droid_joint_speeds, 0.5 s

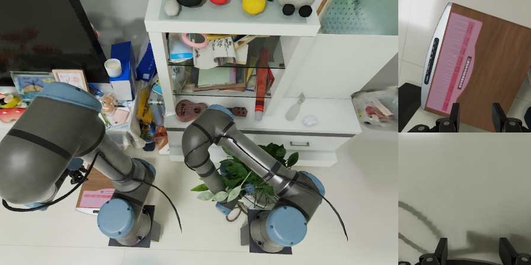R joints -39 -174 -131 18 91 -40, 231 -190 36, -20 -20 -96, 98 0 -20, 60. L joints -14 -98 -143 -38 89 -33, 207 544 399, -2 -12 -99, 94 32 -6, 40. Camera -87 2 1426, 47 2 -88, 4 -100 0

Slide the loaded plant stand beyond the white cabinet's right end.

[-0.14, -0.05, -0.04, 0.09, -0.04, -0.13, 0.31, 0.00, 0.00, 0.00, 0.00, 0.00, 0.00, 0.55]
